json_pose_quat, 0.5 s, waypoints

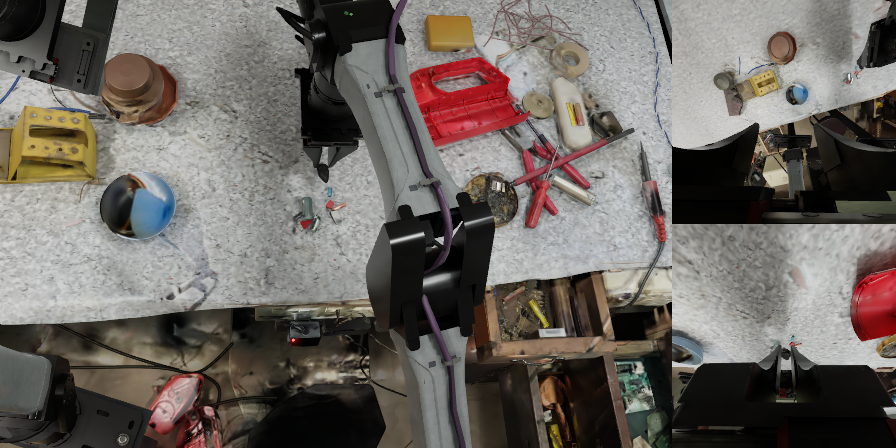R 400 30 57, 9 5 -99, 33 -94 -2, 14. L 278 281 295, 45 1 -89, 4 -100 0, 87. Camera -2 -3 843, 37 -1 -93, 28 -95 13
{"right": {"position": [0.400, 0.030, 0.057], "rotation": [0.018, -0.984, -0.169, -0.047], "gripper": 0.014}, "left": {"position": [0.278, 0.281, 0.295], "rotation": [0.003, -0.973, -0.019, -0.232], "gripper": 0.087}}

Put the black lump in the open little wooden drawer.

{"right": {"position": [0.399, 0.026, 0.063], "rotation": [0.015, -0.985, -0.169, -0.042], "gripper": 0.012}, "left": {"position": [0.278, 0.280, 0.295]}}
